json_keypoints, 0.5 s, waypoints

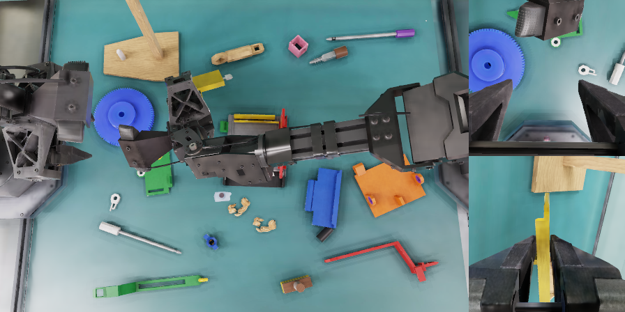R 126 118 78, 73 24 -64, 62 16 77, 10. L 6 240 224, 0 -33 -95, -100 -1 0, 51. Camera -156 -7 792, 22 4 -97, 0 -100 -5
{"right": {"points": [38.2, 88.8, 154.6, 116.8, 115.8, 66.7, 135.1, 120.4, 89.5]}, "left": {"points": [5.8, 279.0, 337.0, -29.4, 239.4, 223.7, 41.3, 240.2, 223.5]}}

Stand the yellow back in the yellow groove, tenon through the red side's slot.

{"right": {"points": [34.5, 71.7, 197.7, 108.5, 94.9, 105.5, 123.1, 89.6, 118.1]}, "left": {"points": [5.8, 279.1, 337.0, -29.0, 239.5, 223.6, 40.9, 240.2, 223.5]}}
